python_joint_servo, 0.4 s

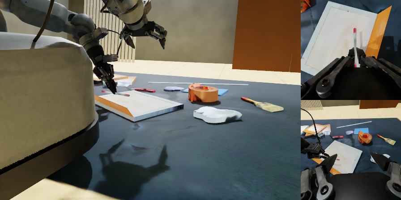R joints -115 73 29 123 12 -14 4, 298 -224 236, 80 9 -59, 11 -99 0, 101. L joints 44 -69 23 -75 18 20 53, 342 -46 63, -4 -51 -86, -100 7 0, 8. Camera -383 -567 265, 86 43 -26, 44 -90 0
right.servo_j([-2.000, 1.266, 0.507, 2.148, 0.215, -0.250, 0.064])
right.gripper.move(0.101)
left.servo_j([0.769, -1.200, 0.398, -1.315, 0.318, 0.345, 0.930])
left.gripper.move(0.008)

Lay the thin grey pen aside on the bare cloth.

left.servo_j([0.809, -1.156, 0.332, -1.344, 0.282, 0.395, 0.889])
left.gripper.move(0.000)
